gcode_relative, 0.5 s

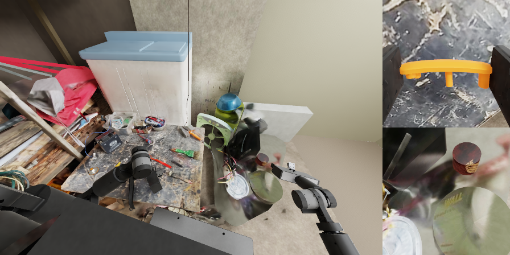R 628 -392 73, 75 1 -66, -3 -100 -4, 86. L 357 280 49, 1 0 -100, -66 -75 -1, 49. Base. Head 16 44. Camera 147 21 745, 69 19 -70, 27 -96 0

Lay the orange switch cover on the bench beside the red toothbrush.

T2 G91 G1 X61.6 Y58.6 Z2.3 A0.0 B0.0 C19.9 S38.1
